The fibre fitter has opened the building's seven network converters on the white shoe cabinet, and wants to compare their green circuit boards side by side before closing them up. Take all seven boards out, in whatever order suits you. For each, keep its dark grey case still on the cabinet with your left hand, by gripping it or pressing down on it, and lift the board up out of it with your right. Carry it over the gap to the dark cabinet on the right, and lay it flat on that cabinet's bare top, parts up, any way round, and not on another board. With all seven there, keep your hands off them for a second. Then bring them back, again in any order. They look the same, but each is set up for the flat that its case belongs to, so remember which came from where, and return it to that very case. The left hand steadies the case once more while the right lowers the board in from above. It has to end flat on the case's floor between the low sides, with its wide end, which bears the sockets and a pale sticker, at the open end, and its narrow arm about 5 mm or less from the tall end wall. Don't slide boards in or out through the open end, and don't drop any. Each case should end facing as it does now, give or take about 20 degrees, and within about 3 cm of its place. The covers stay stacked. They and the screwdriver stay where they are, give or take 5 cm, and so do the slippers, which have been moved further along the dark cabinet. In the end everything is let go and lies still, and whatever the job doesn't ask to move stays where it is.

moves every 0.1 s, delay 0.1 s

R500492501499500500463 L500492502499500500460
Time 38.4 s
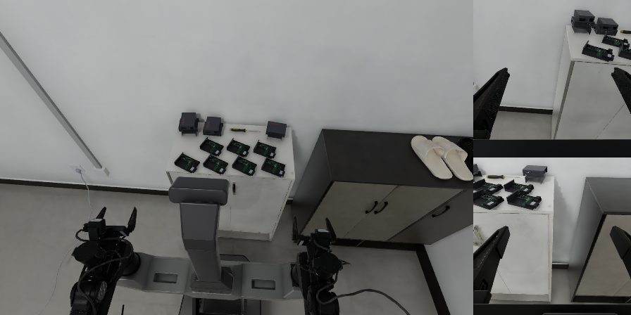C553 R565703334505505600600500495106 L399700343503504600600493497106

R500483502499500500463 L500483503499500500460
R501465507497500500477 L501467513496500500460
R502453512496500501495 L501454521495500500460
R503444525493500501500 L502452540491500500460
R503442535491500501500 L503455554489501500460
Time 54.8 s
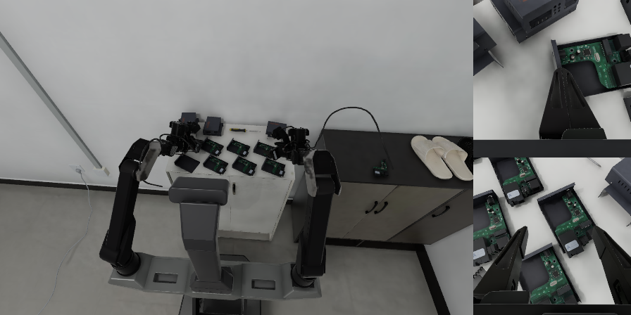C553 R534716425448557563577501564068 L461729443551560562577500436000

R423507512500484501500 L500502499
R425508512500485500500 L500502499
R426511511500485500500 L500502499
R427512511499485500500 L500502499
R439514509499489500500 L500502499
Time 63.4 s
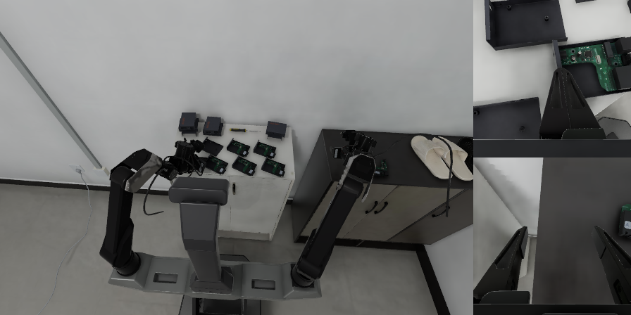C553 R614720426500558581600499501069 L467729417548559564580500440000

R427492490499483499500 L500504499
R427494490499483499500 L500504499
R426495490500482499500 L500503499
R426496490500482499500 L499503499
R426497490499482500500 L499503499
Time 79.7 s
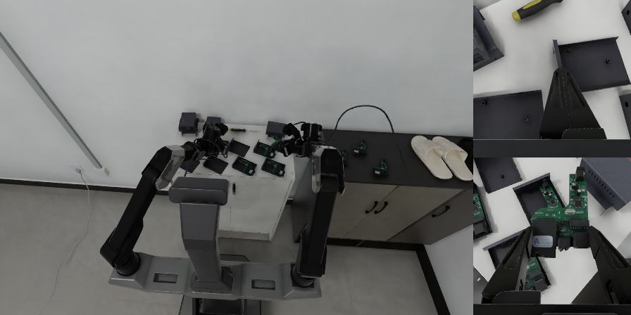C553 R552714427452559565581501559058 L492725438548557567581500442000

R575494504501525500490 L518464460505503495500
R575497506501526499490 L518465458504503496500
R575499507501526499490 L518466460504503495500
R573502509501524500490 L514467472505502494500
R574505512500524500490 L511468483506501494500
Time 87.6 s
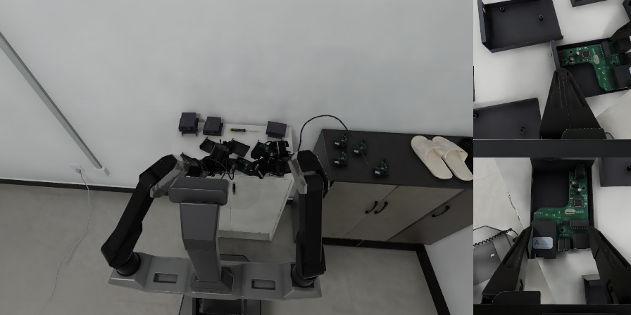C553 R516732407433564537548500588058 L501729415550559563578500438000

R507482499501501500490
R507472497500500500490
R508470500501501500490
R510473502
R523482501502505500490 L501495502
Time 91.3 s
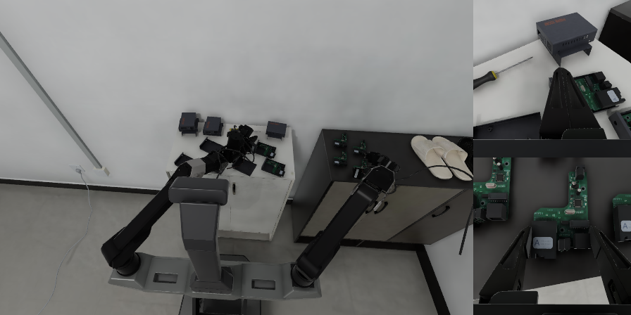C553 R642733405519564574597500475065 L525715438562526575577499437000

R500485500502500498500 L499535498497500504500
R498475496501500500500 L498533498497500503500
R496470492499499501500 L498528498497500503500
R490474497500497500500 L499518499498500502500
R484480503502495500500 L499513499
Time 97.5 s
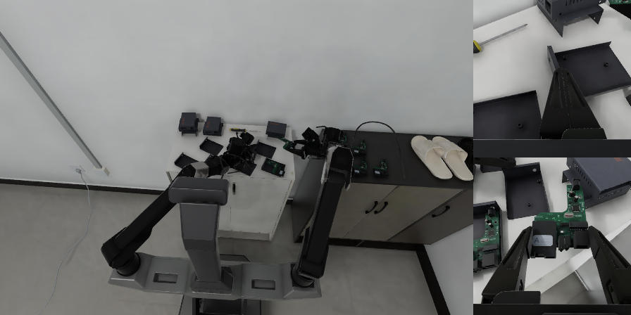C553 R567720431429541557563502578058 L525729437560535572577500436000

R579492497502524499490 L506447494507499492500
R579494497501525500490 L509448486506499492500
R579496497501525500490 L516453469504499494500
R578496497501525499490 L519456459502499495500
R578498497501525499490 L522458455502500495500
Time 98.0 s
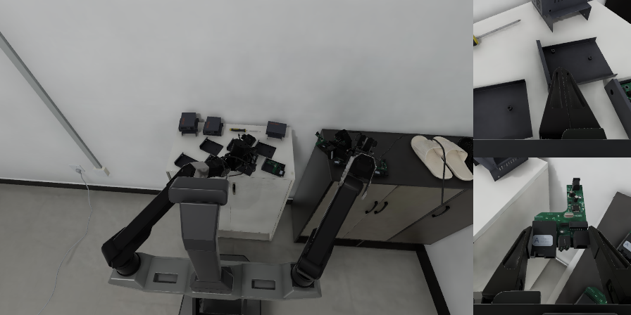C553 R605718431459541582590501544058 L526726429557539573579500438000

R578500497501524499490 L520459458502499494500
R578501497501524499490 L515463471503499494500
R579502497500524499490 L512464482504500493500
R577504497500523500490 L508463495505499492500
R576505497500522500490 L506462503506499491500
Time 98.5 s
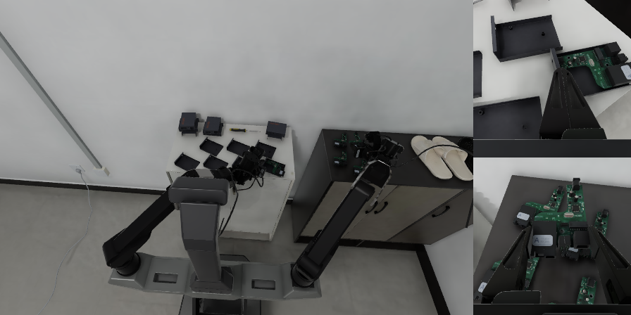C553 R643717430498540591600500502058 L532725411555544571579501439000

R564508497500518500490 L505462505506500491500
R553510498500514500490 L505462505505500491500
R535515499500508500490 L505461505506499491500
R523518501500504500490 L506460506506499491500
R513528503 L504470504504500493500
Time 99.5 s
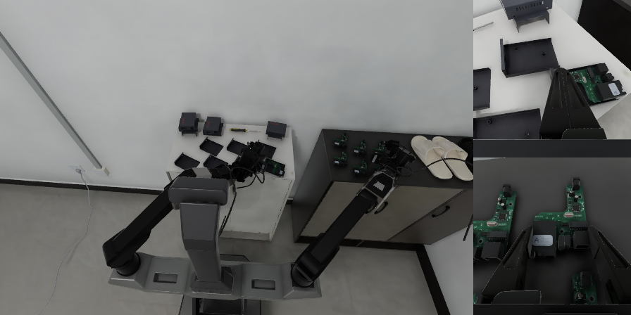C553 R672733431522541589597500476058 L533716412557537573579498439000

hold
hold
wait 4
R500499500500501500514 L500507500
R500499500500501500512 L500515500499500501500
R500492500501500499508 L500525499498500503500
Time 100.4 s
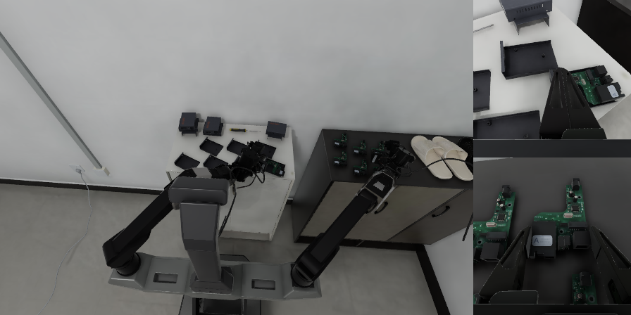C553 R672733431522541589597500475065 L533716413557536574580497439000

R500486500502500498500 L500535498498500505500
R499476496501500499500 L500532498498500504500
R497470492499500501500 L499525498498500503500
R491474491499498500500 L499516498499501503500
R486480493501496499500 L500512499
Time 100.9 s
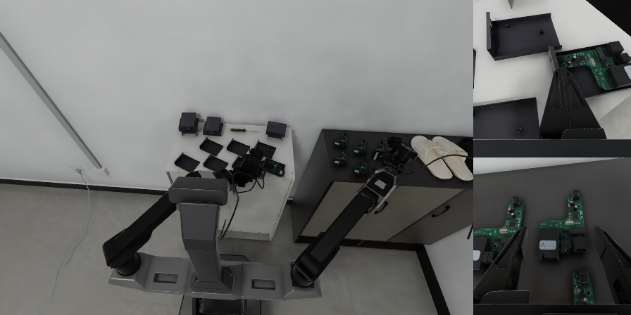C553 R670726430522541589597500476069 L533728412555542572579499439000

R471487491500492500500 L500507499
R458490490500488500500 L499505500
R444490488500483500500 L499505500
R434485488501479499500 L499504499
R431486486501478499500 L499505499
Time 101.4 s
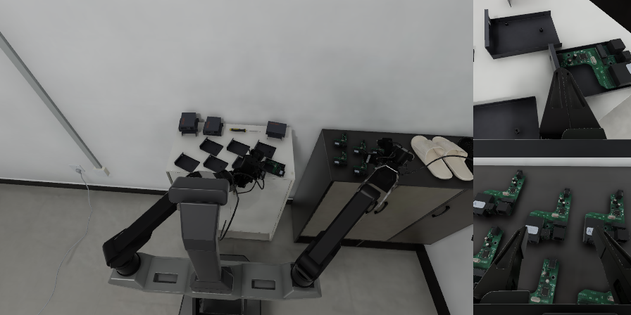C553 R654722426505541591600501494069 L533729412555541572579500439000

R431489486500478499500 L499505499
R431492486500477500500 L499504499
R430493486500476501500 L499504499
R431496486500476500500 L500503499
R431497486500476500500 L500503499
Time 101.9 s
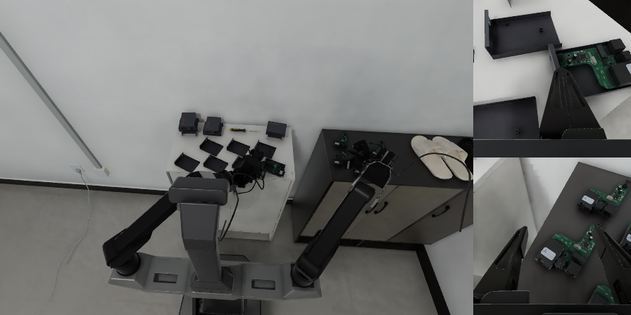C553 R616719418464540584592500539069 L533729412556541572579500439000

R430498486499477501500 L499503500
R430499486499477501500 L499503500
R429499486500476500500 L500503500
R429500486499476500500 L500503499
R431502486499478501500 L500503499
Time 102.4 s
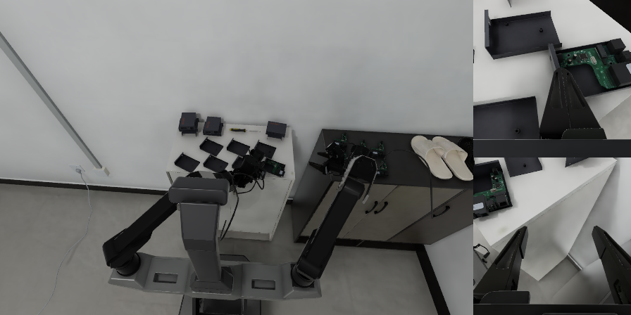C553 R585719411436540565571499571069 L533729412556541572579500439000

R434503487499479501500 L500503500
R446504488499484500500 L499503500
R457504491499488501500 L499503500
R471508494500492500500 L500502500
R482512498500496500500 L500502499
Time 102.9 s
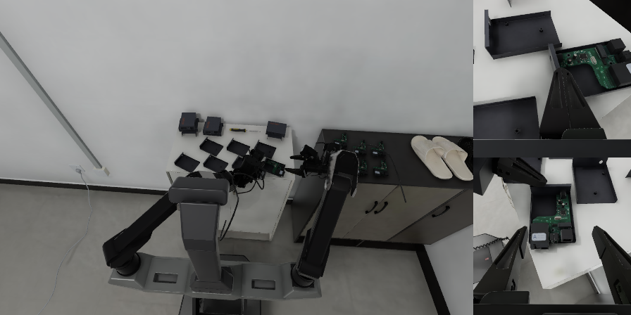C553 R555721405418540540544500590069 L533729412556541572579500439000

R490516499 L500502500
R494518500 L500502500
R497514500 L500502500
R499507499 L500502500
R500503499 L500502500
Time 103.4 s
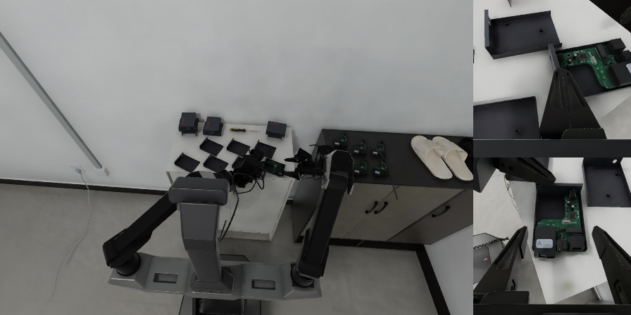C553 R551725405417540539542499591069 L533729412556541572579500439000

R500502500 L500502500
L500502500
L499502499
hold
hold
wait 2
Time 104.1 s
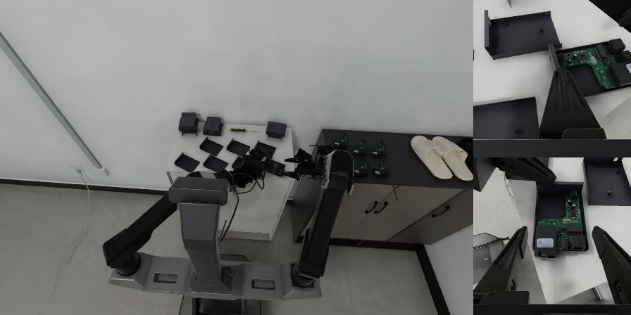C553 R551726405417540539542500591069 L533729412556541572579500439000

hold
R498508501
R497515502
R496518501
R496517501
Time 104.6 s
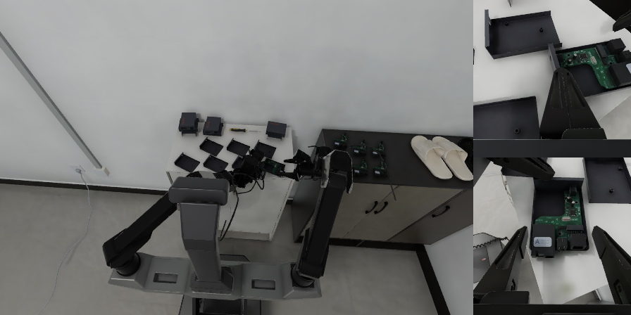C553 R551729405417540539542499591069 L533729412556541572579500439000

R497510500
R499504500
hold
hold
hold
R500500500500500500476
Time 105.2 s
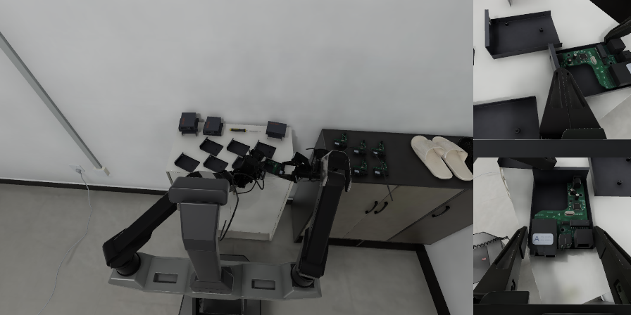C553 R550733405417540538542500591069 L533729412556541572579500439000

R500500500500500500476
R500500500500500500486
R500500500500500500487
R500500500500500500487
R502496500501500499490
R505492500502500499490
R506482499
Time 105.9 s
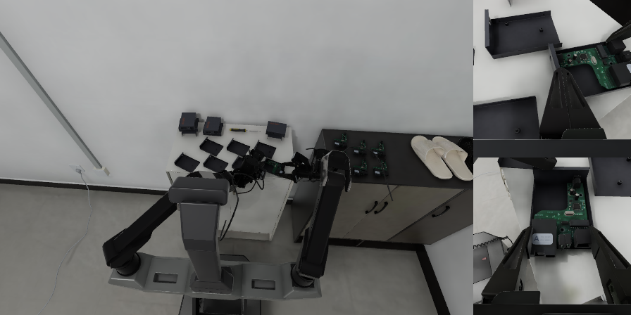C553 R550732405417540538542500591059 L533729412556541572579500439000

R507472498500501500490
R509471499
R511475500502502500490
R523484500501506500490 L502495503
R533488500501508500490 L503489505500500499500
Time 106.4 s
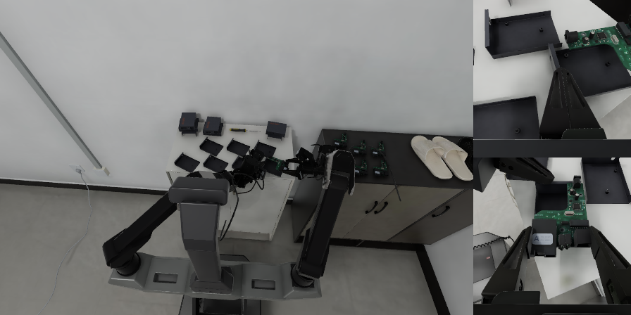C553 R554724404418541539544501590059 L533729412555541572579500439000

R551490499501513500490 L503474505502499496500
R564491498501518500490 L503459505504499492500
R574492497501522500490 L503453505505500491500
R576493497501523500490 L504447506507500490500
R576494496501523499490 L504451506507499490500
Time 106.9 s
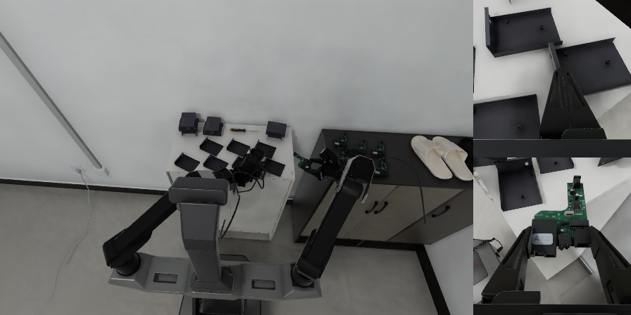C553 R577721404429541557563502578059 L533728412554544571579501439000

R576496495501523499490 L504457506506499491500
R576497496501523499490 L505464505505500492500
R577498495501523499490 L505464505505500491500
R576500495501523499490 L504464505505499492500
R576501495501523499490 L504464506505499492500
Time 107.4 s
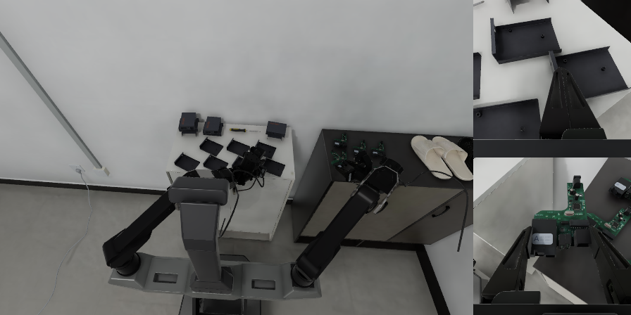C553 R617718403459540582590501544059 L533724412555542572579500439000

R575501494501523499490 L503473504504500494500
R576502494500523499490 L502481503503500496500
R575503494500522499490 L501491502
R575503494501521499490 L500497501
R573505494501520500490
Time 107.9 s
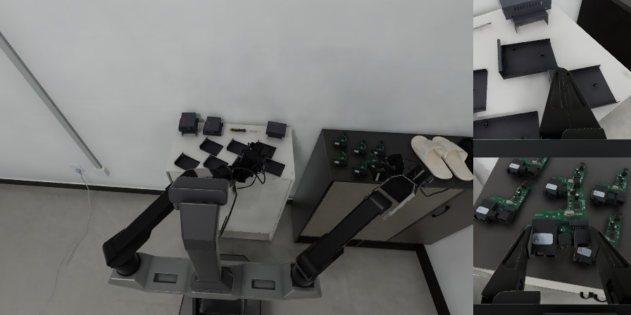C553 R653718401495541591600501505059 L534717413557536573579497439000

R572507494500520500490
R559509495500515500490
R546510496500511500490
R531515498500507500490
R520519501500504500490
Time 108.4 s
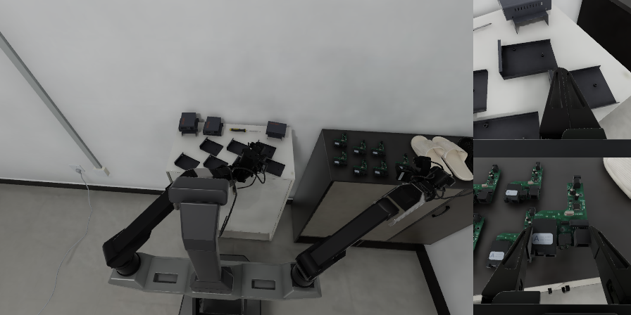C553 R682720400520540590598500478059 L534717413557536573579498439000

R510529503
R505534505
R502529504
R500521502
R499510501
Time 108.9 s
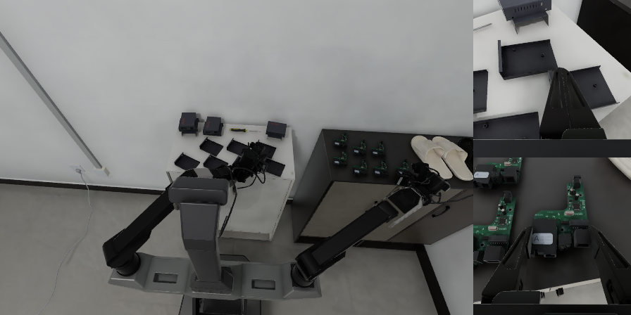C553 R687732401522540589597500475059 L534717413557536574579498439000

hold
hold
hold
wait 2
R500499501500500500514
R500499500500500500512
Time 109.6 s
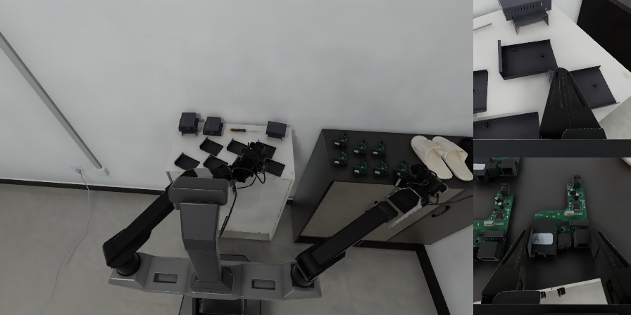C553 R687734401522540589597500475060 L534717413557536574579498439000

R500499500500500500508
hold
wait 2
R500494500500500499500
R500487500501500498500
R499475496
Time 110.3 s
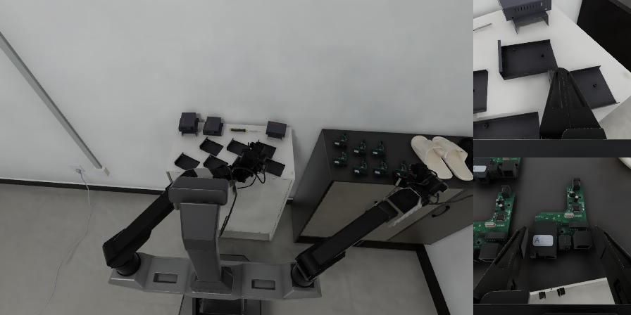C553 R687732401523540589597500475069 L534717413557536574579498439000

R498468491500500500500
R498470490
R500475491500500500500
R501486495
R501494498
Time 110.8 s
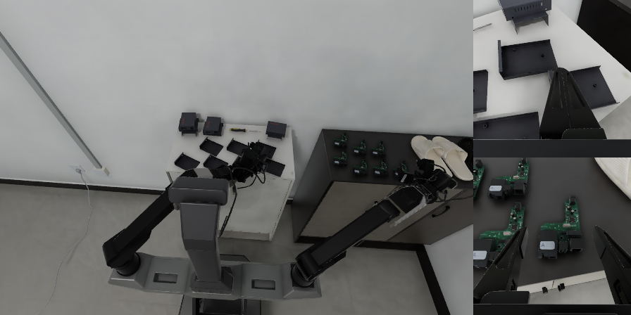C553 R686722398522541589597501475069 L534717413557536574579498439000

hold
hold
hold
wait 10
R500509501
R500518501
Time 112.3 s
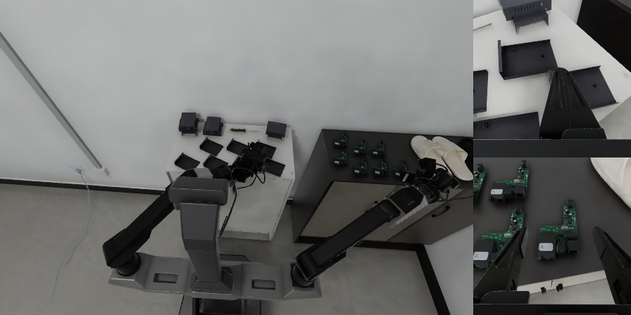C553 R686720398523540589597500475069 L534717413557536574579498439000

R500530504
R500536506
R500532507
R499525508
R499513505
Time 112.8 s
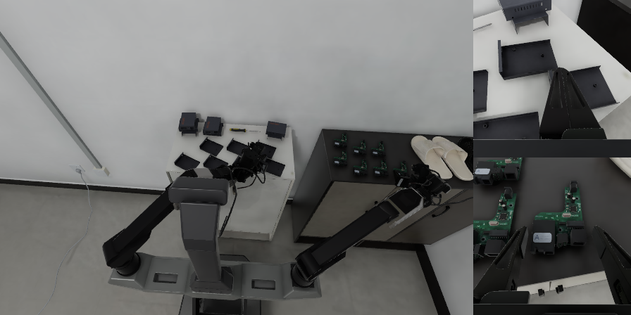C553 R687732399522540589597500476069 L534717413557536574579498439000

R499505503
hold
R500499502
R500498502
R500498502
R499499502
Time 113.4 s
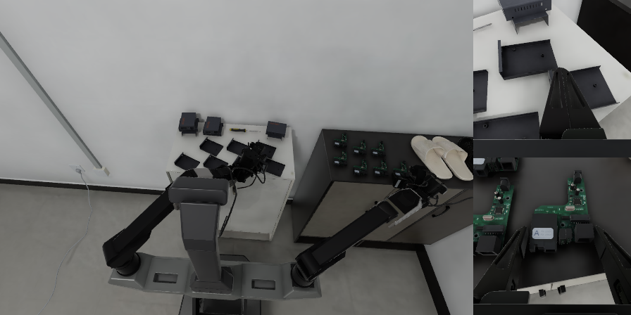C553 R687735400522541589597501476069 L534717413557536574579498439000

hold
hold
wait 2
R501498501
R502497502
R501498501
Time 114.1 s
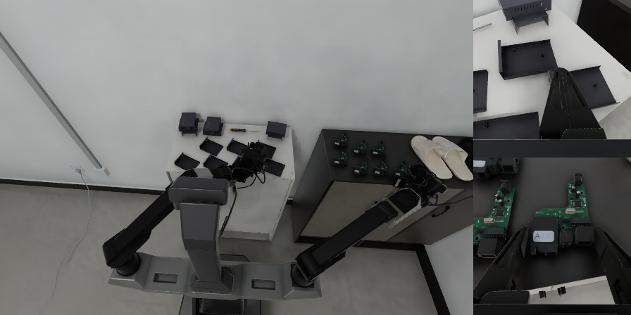C553 R687734401522540589597500476069 L534717413557536574579498439000

R500500500
hold
hold
R500501500499501500475 L499507500
R500501500499501500475 L499513499499500501500
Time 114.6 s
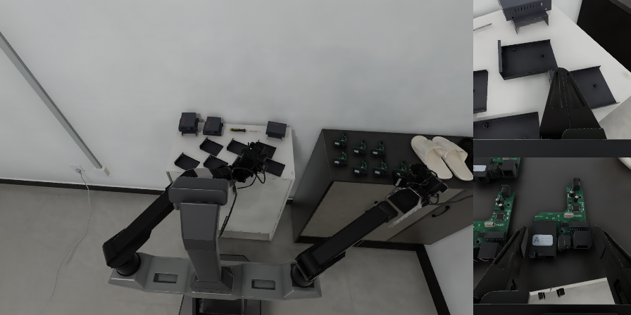C553 R687733401523540589597500475064 L534717413558536574579497439000

R499500501500500500486 L497524498497500504500
R499501500500500500487 L497531497497500505500
R500501500500500500487 L497530497497500505500
L498526497497500504500
R500492500 L499517498
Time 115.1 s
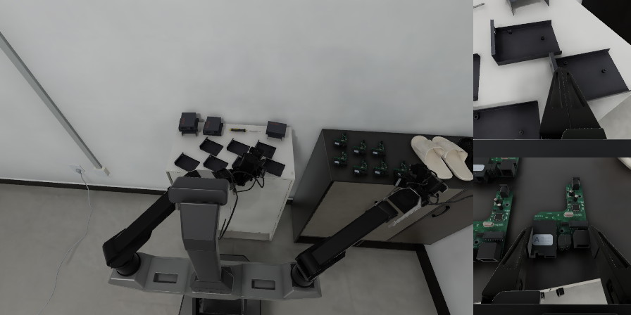C553 R687733401523540589597500475058 L533726412556541572579499439000

R500483499 L499513499
R498475498 L499507499
R497466497 L499505499
R487468498501497498490 L499505499
R477475500501494498490 L499504499
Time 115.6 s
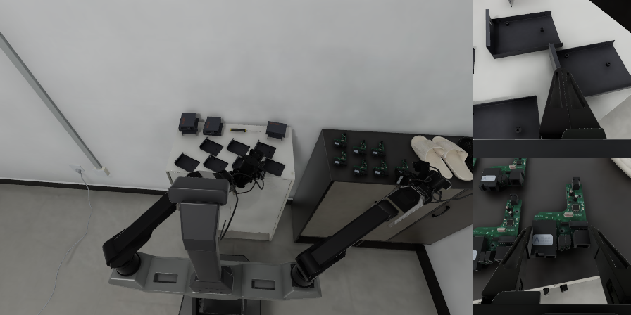C553 R686729400522542588597502475058 L533729412556541572579499439000

R459482501501488498490 L499504499
R443484503501484499490 L499504499
R433483504501481499490 L500504499
R428482505502479498490 L500504499
R426485504501478499490 L500504499
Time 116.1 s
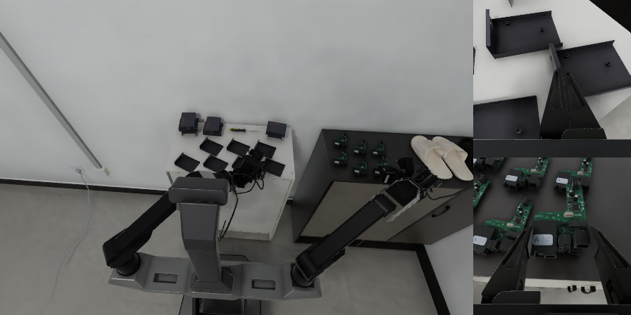C553 R664722401502542591600501497058 L533729412556541572579499439000

R425489504501478499490 L500503499
R425490504501478500490 L500503499
R424492504501477500490 L500503499
R425494504501476500490 L500503499
R425495503500476500490 L500503500
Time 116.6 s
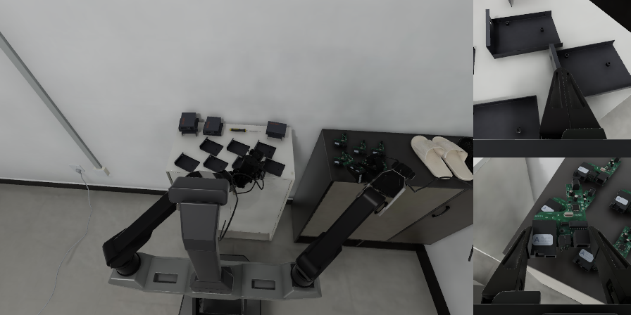C553 R627720402467541585593500536058 L533729412556541572579499439000

R425496503500477500490 L500503500
R424496504501477500490 L500503500
R424498504501477500490 L500503500
R423499503500476500490 L499503500
R425500503500477500490 L500502499
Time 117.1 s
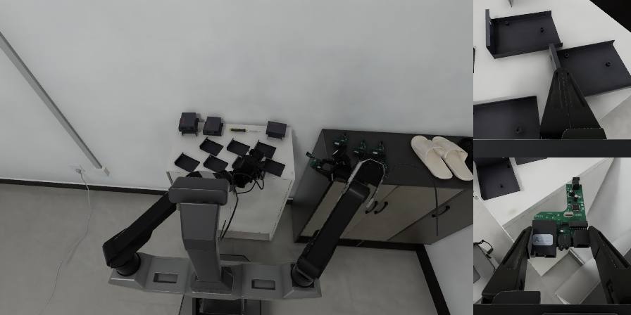C553 R586719403433541562568500573058 L533729412556541572579499439000

R427501503500479501490 L500502499
R440502503501483500490 L499502500
R451503502501487500490 L499502500
R468509502501492500490 L500502499
R479516502501495500490 L500502500
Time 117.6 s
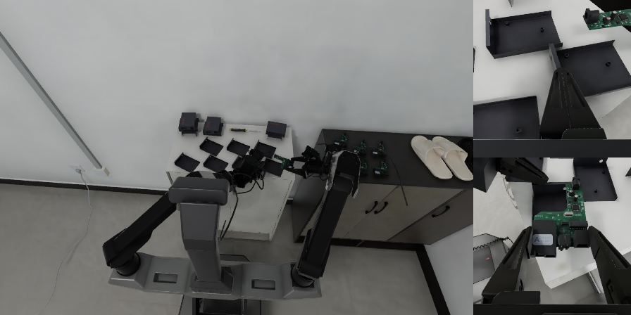C553 R556720404418540541544500590058 L533729412556541572579499439000

R488519503 L499502500
R493521503 L499502500
R497513501
R499506500
hold
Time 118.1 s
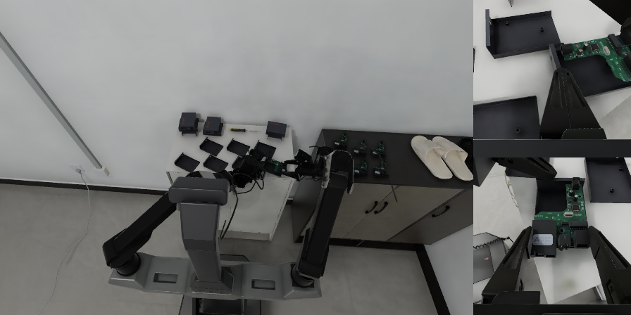C553 R552727404416540538542501591058 L533729412556541572579499439000

hold
hold
hold
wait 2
L501496502
L503490504500500500500
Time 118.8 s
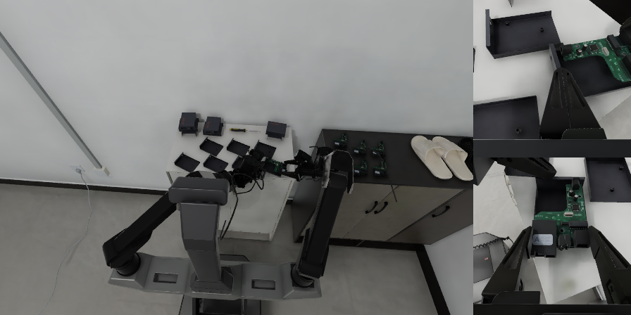C553 R552728404416540538542500591058 L533729412556541572579500439000

L503475505502500497500
L502460505504500493500
L502454506505499492500
L502450506506499491500
L504457505506500491500
